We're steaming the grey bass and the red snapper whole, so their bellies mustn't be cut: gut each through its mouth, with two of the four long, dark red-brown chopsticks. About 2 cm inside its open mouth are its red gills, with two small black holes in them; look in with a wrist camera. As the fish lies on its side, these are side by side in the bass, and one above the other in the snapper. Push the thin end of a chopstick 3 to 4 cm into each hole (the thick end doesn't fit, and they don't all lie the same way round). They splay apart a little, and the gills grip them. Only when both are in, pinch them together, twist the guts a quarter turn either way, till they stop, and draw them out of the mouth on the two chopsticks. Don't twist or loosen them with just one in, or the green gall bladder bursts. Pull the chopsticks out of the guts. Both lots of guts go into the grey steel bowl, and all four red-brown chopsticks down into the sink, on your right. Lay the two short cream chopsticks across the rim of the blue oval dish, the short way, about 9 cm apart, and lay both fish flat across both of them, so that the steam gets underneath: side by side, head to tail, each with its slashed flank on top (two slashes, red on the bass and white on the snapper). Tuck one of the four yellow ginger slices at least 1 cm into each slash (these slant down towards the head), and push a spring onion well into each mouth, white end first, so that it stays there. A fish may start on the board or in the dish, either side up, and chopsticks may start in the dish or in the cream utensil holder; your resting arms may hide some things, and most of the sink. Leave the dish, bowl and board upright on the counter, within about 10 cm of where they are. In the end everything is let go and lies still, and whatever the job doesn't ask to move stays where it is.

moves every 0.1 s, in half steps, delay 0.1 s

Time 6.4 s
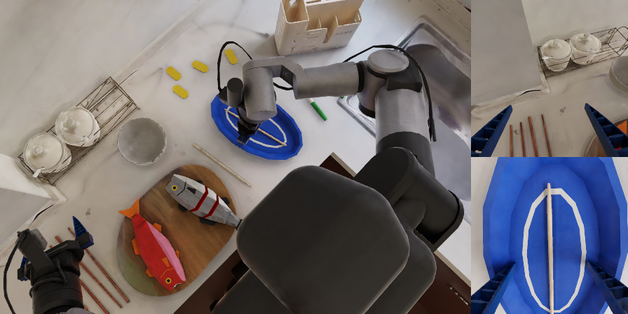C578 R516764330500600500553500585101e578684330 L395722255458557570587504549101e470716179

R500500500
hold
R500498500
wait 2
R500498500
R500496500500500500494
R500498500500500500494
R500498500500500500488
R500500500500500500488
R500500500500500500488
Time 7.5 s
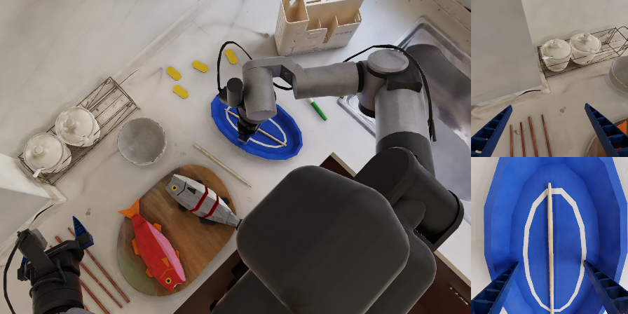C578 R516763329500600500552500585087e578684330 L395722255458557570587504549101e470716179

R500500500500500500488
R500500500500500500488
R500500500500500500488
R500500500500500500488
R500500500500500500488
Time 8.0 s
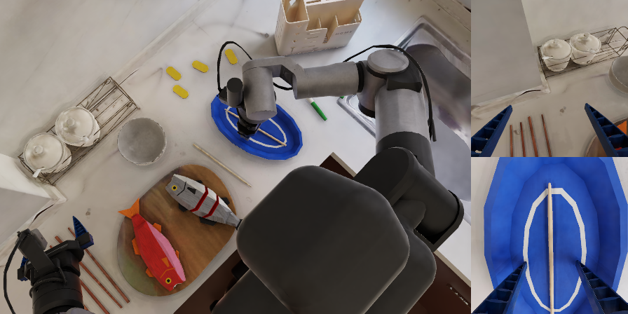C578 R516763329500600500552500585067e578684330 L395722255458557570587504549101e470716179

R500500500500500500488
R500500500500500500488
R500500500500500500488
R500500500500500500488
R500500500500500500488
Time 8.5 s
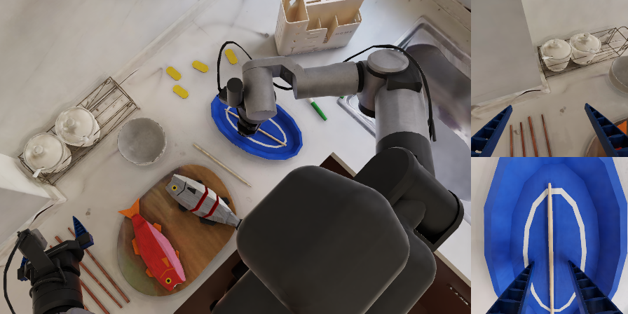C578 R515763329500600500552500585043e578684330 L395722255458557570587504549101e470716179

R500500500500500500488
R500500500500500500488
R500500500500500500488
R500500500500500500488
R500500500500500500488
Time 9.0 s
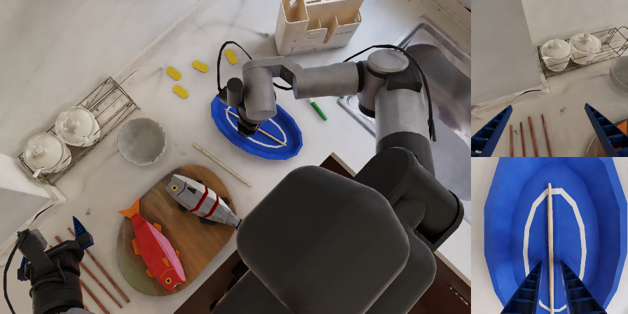C578 R515763329500600500552500585021e578684330 L395722255458557570587504549101e470716179

R500500500500500500489
R502500501500500500491
R502500501500500500493
R500500500500500500495
R500500500500500500495
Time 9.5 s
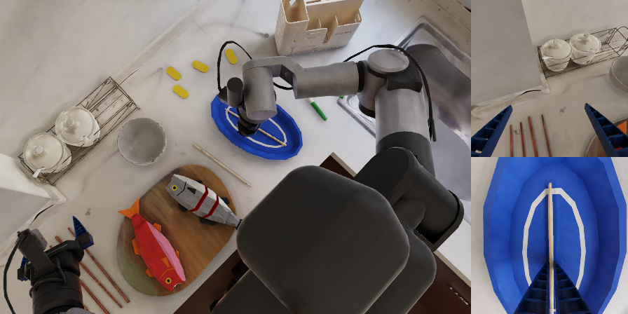C578 R516763330500600500552500585005e578683330 L395722255458557570587504549101e470716179

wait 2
R500454500500500500504
R500410500
R492434507
R494478505
hold
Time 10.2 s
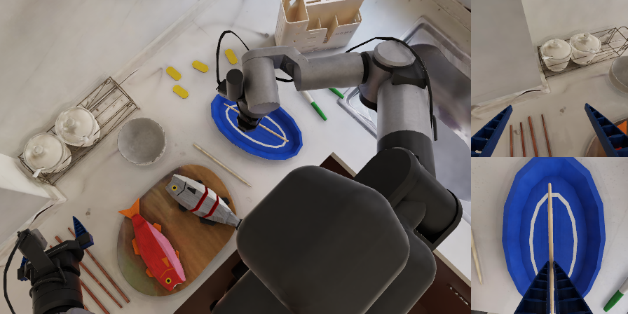C578 R515752330500600500553500585005e578679332 L395722255458557570587504549101e470716179

hold
R501500498500496500500e502498501
R497500498502488501500e500492503
R495498496503474502500e497486508
R494496495503460502500e494478511
R493498492504452501500e493470512
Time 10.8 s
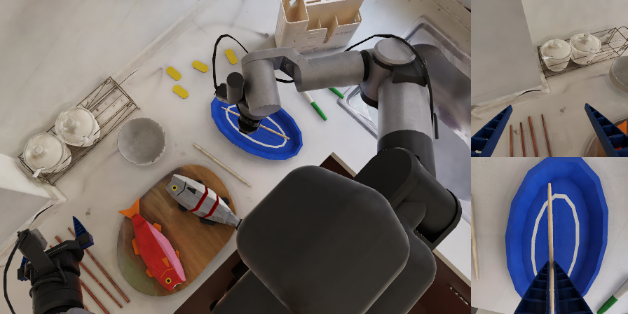C578 R515752329499600501536500593005e578676333 L395722255458557570587504549101e470716179

R495498494506446499500e491466516
R499498492504438498500e492460514
R503498492503434500500e496456515
R509500494503434500500e500454513
R516500495502436497500e500452510
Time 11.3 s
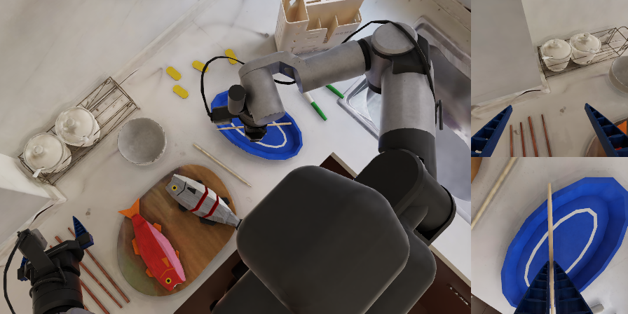C578 R515752326498600503479497598005e577667337 L395722255458557570587504549101e470716179

R520500493502436497500e500452510
R524500495502438497500e504454508
R526500495501444496500e506458505
R526500495498450496500e508460503
R525500496497456498500e509462502
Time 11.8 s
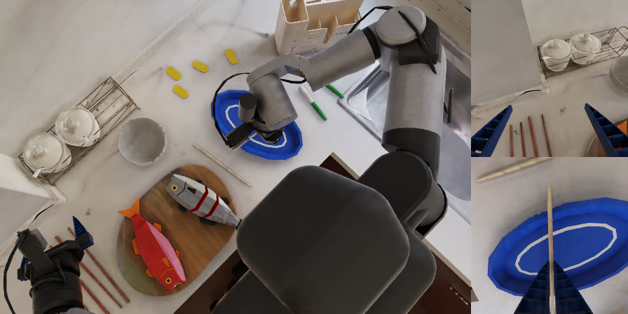C578 R520752324499600502434498575005e578657338 L395722255458557570587504549101e470716179

R522500497498462499500e510468500
R520500497498470499500e508476499
R515500496498478499500e507482500
R508500499500488500500e506488499
Re503494500
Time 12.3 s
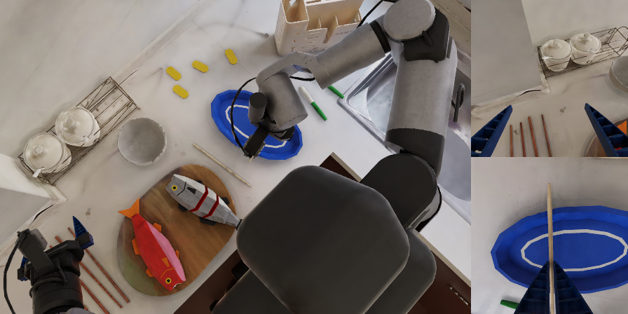C578 R525752323500600500415500553005e579651338 L395722255458557570587504549101e470716179

hold
hold
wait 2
R500512503
R504522505
R508530503
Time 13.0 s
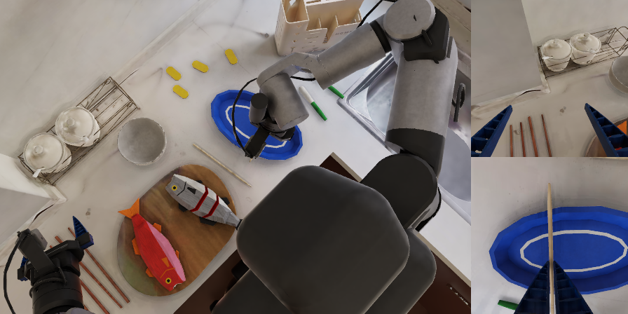C578 R525754324499600501415499552005e579651338 L395722255458557570587504549101e470716179

R504522501
R504516498
R501514498
R503510500498502499514
R501504498498502499514
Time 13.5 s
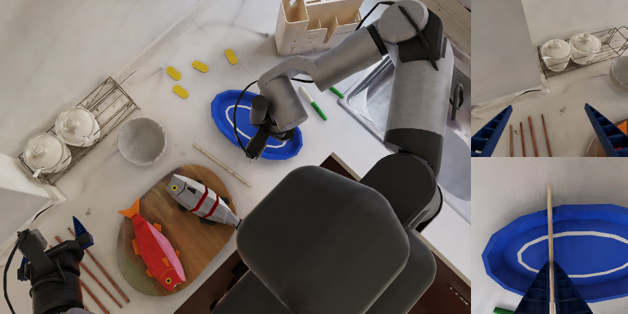C578 R526758324500600501415500553009e579653338 L395722255458557570587504549101e470716179

R501502498500500500509
hold
hold
hold
R501462498
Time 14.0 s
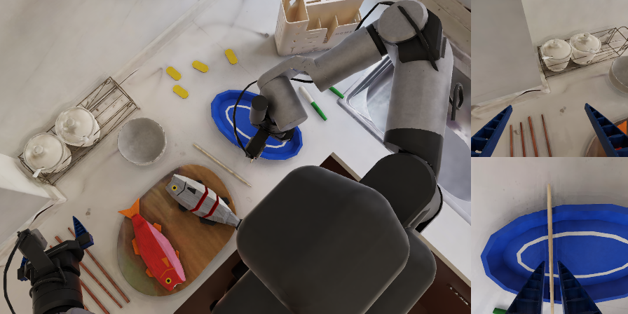C578 R525758324500600501415499552018e579651338 L395722255458557570587504549101e470716179

R501422498
R494400505
R494402505
R494402505500500503510
R494400505500500503510
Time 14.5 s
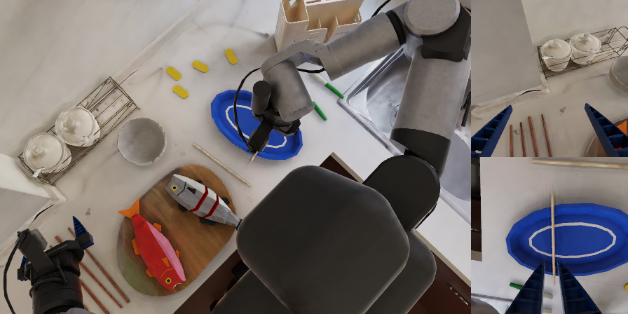C578 R527739324501600499415501553020e583643337 L395722255458557570587504549101e470716179

R494440505503500502506
R492480504
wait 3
Re497500500
R497500500500504500500e494502501
R493504500500510500500e490504503
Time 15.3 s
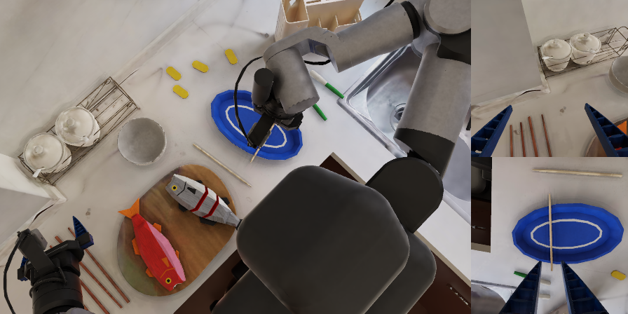C578 R526729324500600500416499554027e585638336 L395722255458557570587504549101e470716179

R488508499500516500500e484508505
R487510498498520499500e481510506
R484512495500522497500e475512506
R479514494501526498500e472514507
R478516493500530500500e472516507
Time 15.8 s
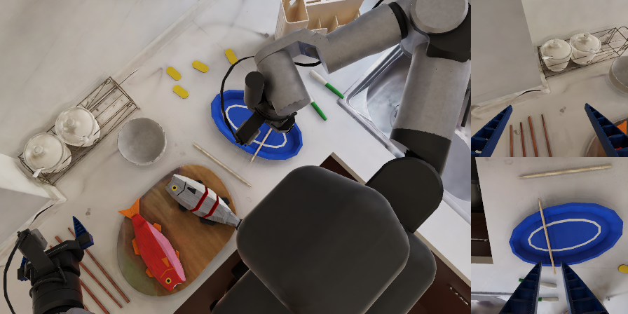C578 R521731323500600501428500570027e580641337 L395722255458557570587504549101e470716179

R477516490500532500500e471516506
R473518490500534500500e466518505
R472520487498536499500e464520505
R471522486498538499500e462522504
R469522484500540500500e460524503
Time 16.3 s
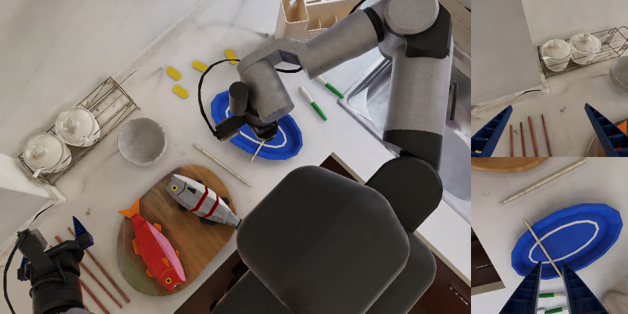C578 R514735321501600501456500590027e571645339 L395722255458557570587504549101e470716179

R469522482500542500500e459524502
R468524479500542500500e458524499
R468524476500542500500e457526498
R469524474498540499500e456526495
R468524473498540499500e458526493
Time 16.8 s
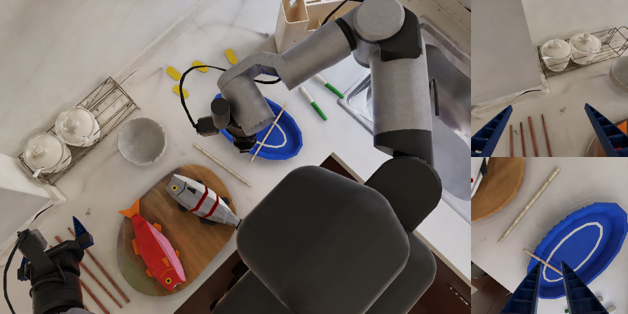C578 R506741315501600501495499600027e561651338 L395722255458557570587504549101e470716179

R469524472500542500500e459526492
R470522470500540500500e462524491
R472522471500536500500e464524491
R473520472500536500500e467522490
R476518472498534499500e470522490
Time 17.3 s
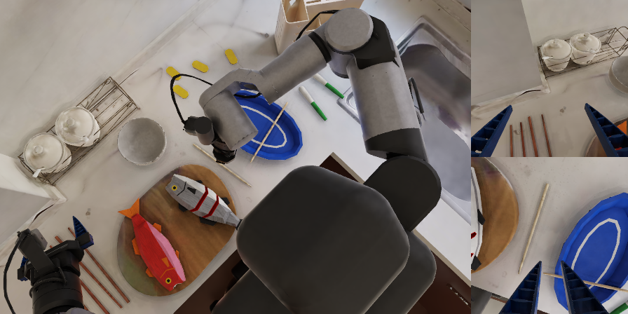C578 R498746308500600501532499595027e551657336 L395722255458557570587504549101e470716179

R478518473497530500500e473520490
R479516474499528502500e477518490
R484514478500524500500e478516489
R487512480500520500500e482514491
R489510484500516500500e486510492
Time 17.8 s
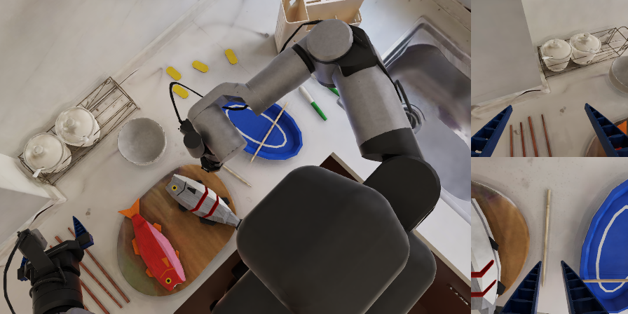C578 R492750303500600501555500584027e545661334 L395722255458557570587504549101e470716179

R492508487498512499500e489508494
R498506493498506499500e495506496
R501504498e500502500
R501502498
hold
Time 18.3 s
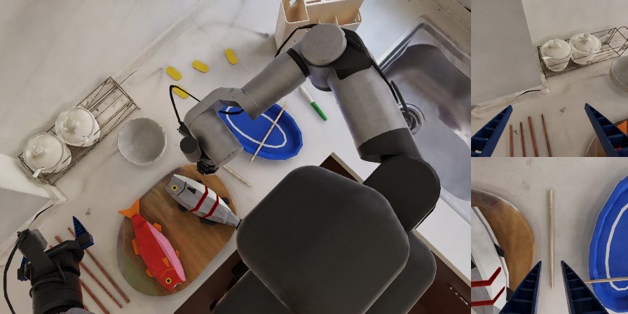C578 R491751301500600500559500581027e544663332 L395722255458557570587504549101e470716179

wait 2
R501524498e500514497
R503570500e497538490
R508582499e498544489
R511548498e500526493
R504514498
hold
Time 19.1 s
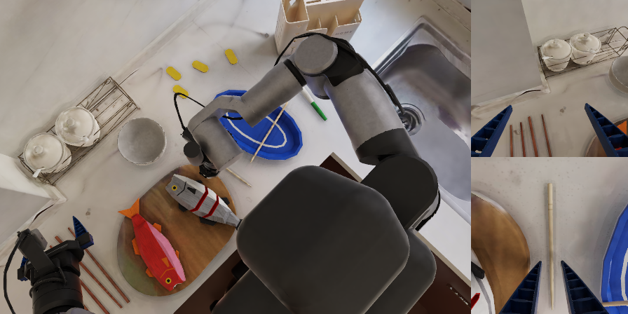C578 R492762301500600500559500581027e543668331 L395722255458557570587504549101e470716179

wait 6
R500504500
R500506500
R500506500
R500506500
R502506501
R502506501
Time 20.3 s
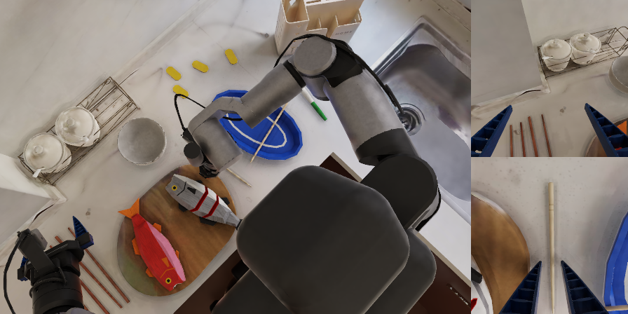C578 R492764301500600500559500581027e543669331 L395722255458557570587504549101e470716179

R500504500
R500504500
R500506500
R502506501
R500506500
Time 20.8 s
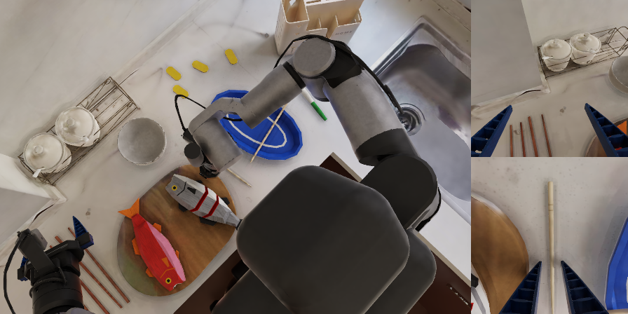C578 R491765301500600500559500581027e543670331 L395722255458557570587504549101e470716179

R500500500
hold
R500498500
R502496501
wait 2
R500496500
R500496500500500500494
R500498500500500500494
R499498502500500500488
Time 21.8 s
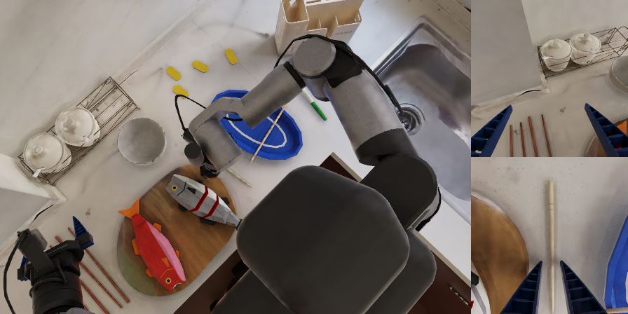C578 R492765301500600500559500581024e543670331 L395722255458557570587504549101e470716179

R499498502500500500488
R499498502500500500490
R499498502500500500493
R499498502500500500494
R499498502500500500495
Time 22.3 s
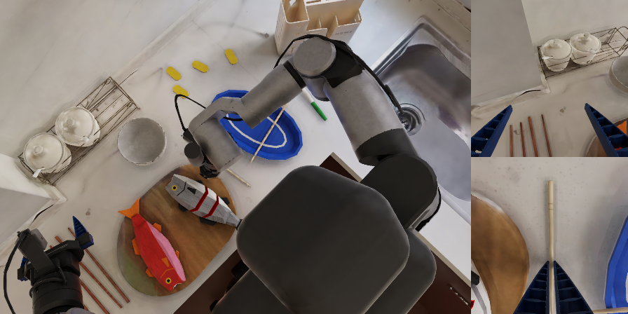C578 R492764301500600500559500581005e543668331 L395722255458557570587504549101e470716179

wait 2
R502500501500500500504
R502456501
R501410498
R492432501
R493478502
hold
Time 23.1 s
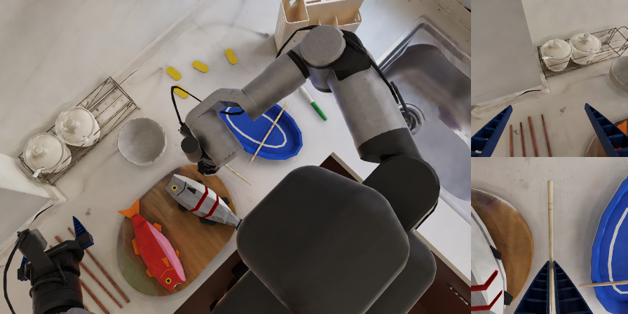C578 R491753301500600499559500581005e544663333 L395722255458557570587504549101e470716179

hold
R502500501500504500500e502502501
R501500508500516500500e509506502
R500500517499532502500e519514504
R500500530498546503500e530520507
R504500541496558502500e538522509
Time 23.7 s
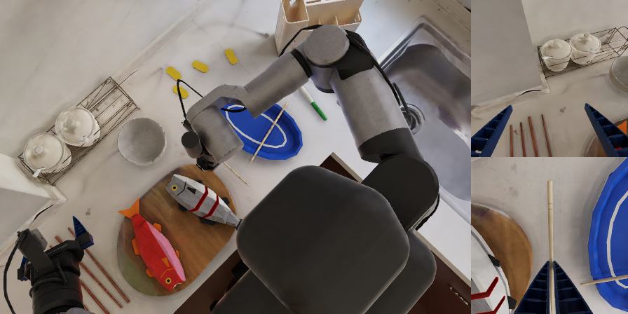C578 R491752304499600499575502566005e548665333 L395722255458557570587504549101e470716179

R510500550497568500500e544524508
R516500559497576500500e548526506
R524500565497578500500e554524505
R532502571498578499500e555522504
R539504572500578497500e553520502
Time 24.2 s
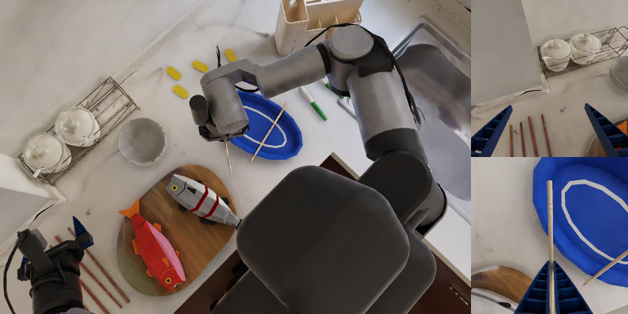C578 R496751320497600498600503504005e559670335 L395722255458557570587504549101e470716179

R543504570500574497500e550516500
R543504562501564496500e546512499
R540504553501552496500e537510498
R533504540501540498500e530508497
R522502524501524498500e518504499
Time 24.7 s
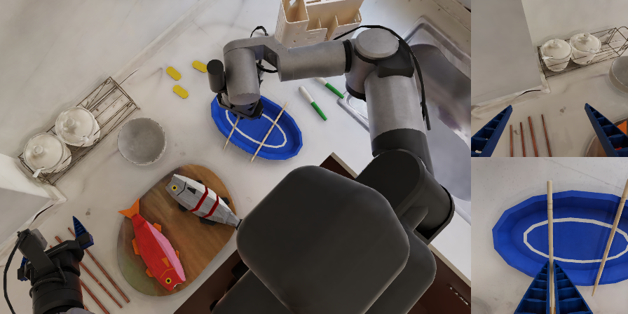C578 R504752334499600499589500454005e569673335 L395722255458557570587504549101e470716179

R511502508501508498500e506502499
hold
hold
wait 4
R499512502
R499524502500502500500
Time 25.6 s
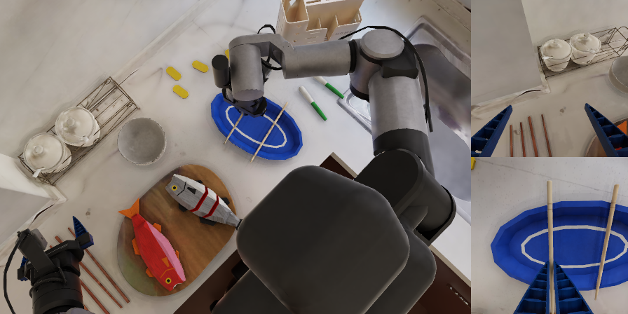C578 R506752336500600500586500448005e571674335 L395722255458557570587504549101e470716179

R500532497
R501526496
R500518497
R498510499497500500514
R500504497497500500513
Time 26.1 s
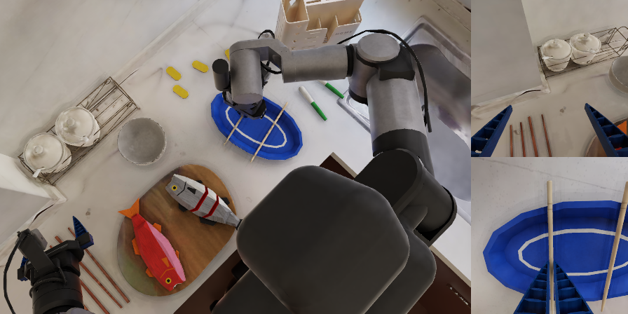C578 R506758336500600500585500448009e570676334 L395722255458557570587504549101e470716179

R500500497500500500509
hold
hold
hold
R500462500
R500422500
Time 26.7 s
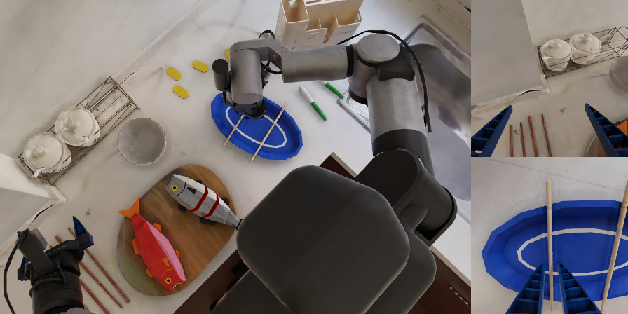C578 R507756335501600499585499447017e571674335 L395722255458557570587504549101e470716179

R492400504
R492400504
R495402504500500503540
R495402504500500503540
R495440504502500501540e498454509
